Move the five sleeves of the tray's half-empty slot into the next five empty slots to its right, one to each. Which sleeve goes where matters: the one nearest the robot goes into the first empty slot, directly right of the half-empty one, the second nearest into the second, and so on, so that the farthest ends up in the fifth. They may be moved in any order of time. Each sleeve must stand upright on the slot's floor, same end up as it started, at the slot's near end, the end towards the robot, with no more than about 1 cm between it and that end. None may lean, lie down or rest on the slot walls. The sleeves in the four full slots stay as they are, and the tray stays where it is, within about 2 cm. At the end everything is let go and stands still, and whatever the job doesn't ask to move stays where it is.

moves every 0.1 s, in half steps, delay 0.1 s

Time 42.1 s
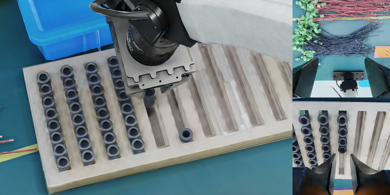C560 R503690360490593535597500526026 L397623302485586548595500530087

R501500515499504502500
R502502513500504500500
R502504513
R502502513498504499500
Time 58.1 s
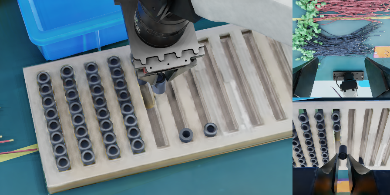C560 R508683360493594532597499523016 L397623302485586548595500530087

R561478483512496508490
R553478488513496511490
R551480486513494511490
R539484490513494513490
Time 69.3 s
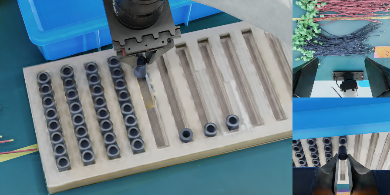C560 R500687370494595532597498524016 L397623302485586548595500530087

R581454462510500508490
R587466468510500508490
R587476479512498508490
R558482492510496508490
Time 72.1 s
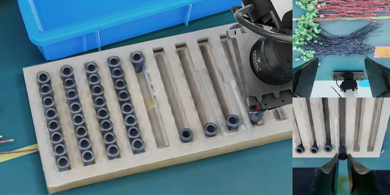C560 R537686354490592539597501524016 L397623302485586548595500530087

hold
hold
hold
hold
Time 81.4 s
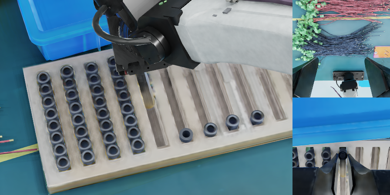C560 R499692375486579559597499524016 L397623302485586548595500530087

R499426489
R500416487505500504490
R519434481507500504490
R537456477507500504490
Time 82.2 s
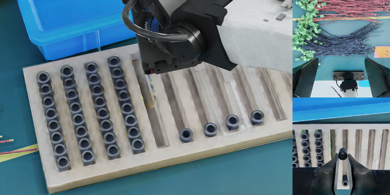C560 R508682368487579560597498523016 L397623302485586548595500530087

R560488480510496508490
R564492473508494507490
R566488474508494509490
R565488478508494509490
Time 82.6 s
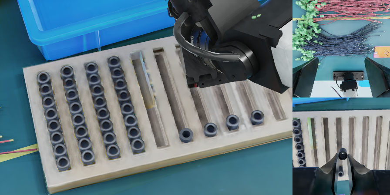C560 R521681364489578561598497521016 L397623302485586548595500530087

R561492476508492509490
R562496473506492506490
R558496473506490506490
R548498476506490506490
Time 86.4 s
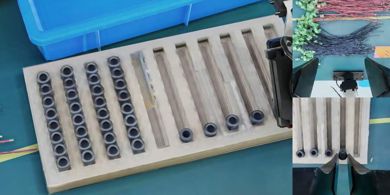C560 R544687356483575564597502524016 L397623302485586548595500530087

R497492509
R495490509
R498492506
hold
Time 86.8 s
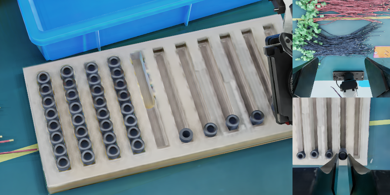C560 R544686357482574565597502524016 L397623302485586548595500530087

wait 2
R501508498499500497490
R501514496497500497490
R502518494493500496490
R502522494493500496490
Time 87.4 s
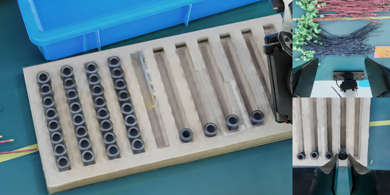C560 R544687357483575564597502524016 L397623302485586548595500530087

R503522492493500496490
R502520494493500496490
R501520496495500496490
R501520498495500496490
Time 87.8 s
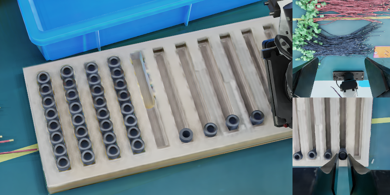C560 R544690356484577561597501524016 L397623302485586548595500530087

R501518498
R501514498
R501512498497500497490
R501512496
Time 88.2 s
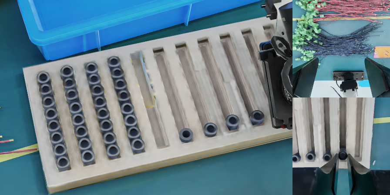C560 R544691357485578560597500524016 L397623302485586548595500530087

R502510494
R501504496
R501502496
R501502496
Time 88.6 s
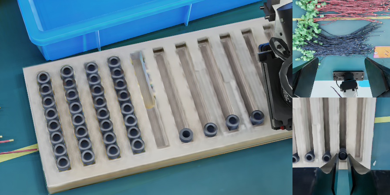C560 R544693357485579559597500524016 L397623302485586548595500530087

R501502496
R501502496
R501502496
R501502496
R501502496
R503502497
R503502497
R503502497
R501502496
R501502496
R503502497
R503502497
R501502496
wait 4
R501500498500500500514
R501500498500500500512
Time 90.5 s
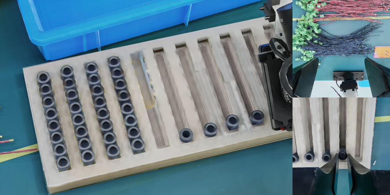C560 R544693356485579559597500524016 L397623302485586548595500530087

R503500499500500500510
R503500499
R503502499
hold
R503488497
R504476495
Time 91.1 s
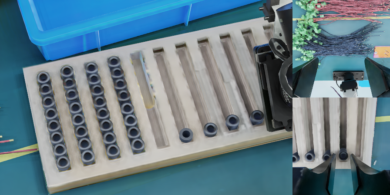C560 R544693356485579559597500524027 L397623302485586548595500530087

R504454493
R501436496
R493424489
R489422477
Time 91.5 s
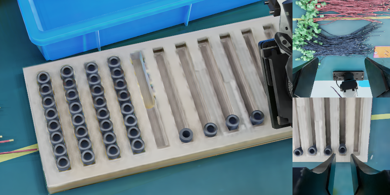C560 R544686355485579559597500524027 L397623302485586548595500530087

R483436463
R483448456
R492472468494506500500
R500488481496508501500
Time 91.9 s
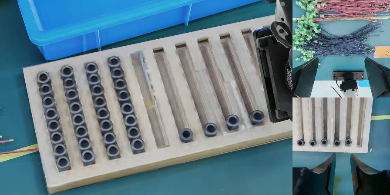C560 R541676351483578560596499528027 L397623302485586548595500530087

R504496493496508501500
R500494500499506502500
R497492503
R494490504
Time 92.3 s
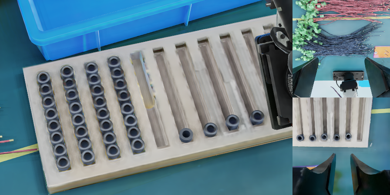C560 R542676349486580558597498526027 L397623302485586548595500530087

R494490504
R494492504
R497494503
hold
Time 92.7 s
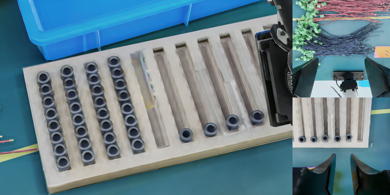C560 R541675349486579559597499524027 L397623302485586548595500530087

hold
hold
hold
hold
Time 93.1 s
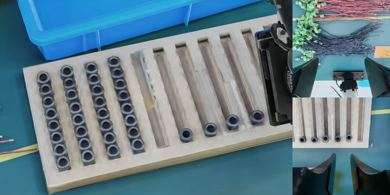C560 R541675349486579559597500524027 L397623302485586548595500530087

hold
hold
hold
hold
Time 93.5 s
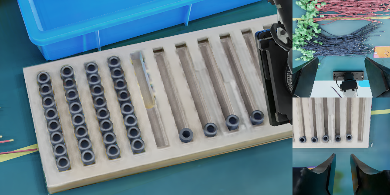C560 R541675349486579559597500524027 L397623302485586548595500530087

hold
hold
hold
hold
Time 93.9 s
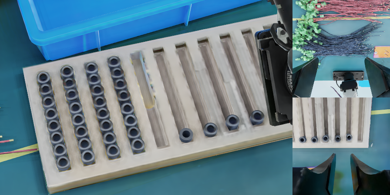C560 R541675349486579559597500524027 L397623302485586548595500530087

done
